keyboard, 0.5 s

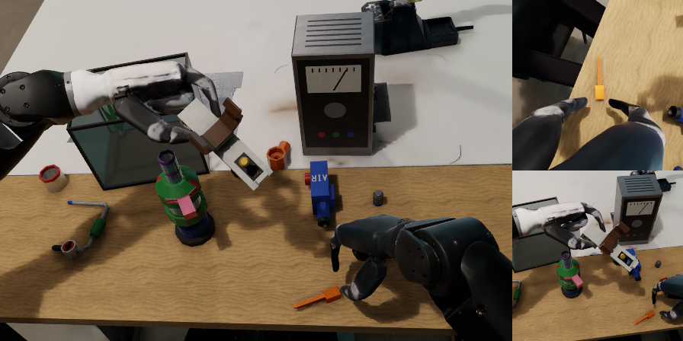R 19 656 346, -47 87 -12, -28 -2 96, 25, tips -19 76 180, -21 128 189, -26 87 129, -44 91 126, -64 96 121. L -129 441 449, 68 39 -62, 73 -25 64, 31, tips 10 94 158, 9 156 163, 19 114 109, 37 109 105, 54 114 103. Camera 710, -11 76 64, 99 14 0

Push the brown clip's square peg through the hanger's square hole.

R> d1 f13 w5 k1 z5 L> x31
